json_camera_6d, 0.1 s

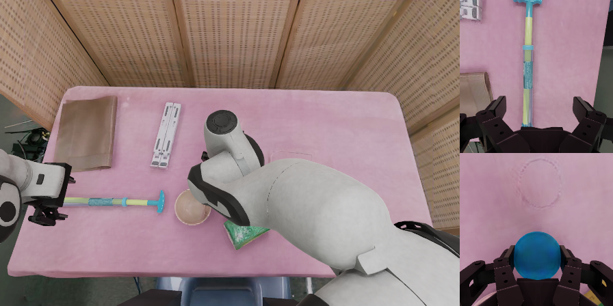R -22 52 846, -1 37 93, 97 23 -8, 53. L -430 121 655, -2 37 93, 1 93 -37, 85. Camera 879, 2 -37 -93
{"right": {"position": [-0.022, 0.052, 0.846], "rotation": [0.240, -0.901, 0.363, 0.971, 0.227, -0.077], "gripper": 0.053}, "left": {"position": [-0.430, 0.121, 0.655], "rotation": [1.000, -0.004, 0.018, 0.011, 0.929, -0.371], "gripper": 0.085}}

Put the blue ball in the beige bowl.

{"right": {"position": [-0.021, 0.039, 0.808], "rotation": [0.239, -0.898, 0.369, 0.971, 0.227, -0.076], "gripper": 0.012}, "left": {"position": [-0.430, 0.121, 0.655], "rotation": [1.000, -0.005, 0.018, 0.011, 0.928, -0.371], "gripper": 0.085}}
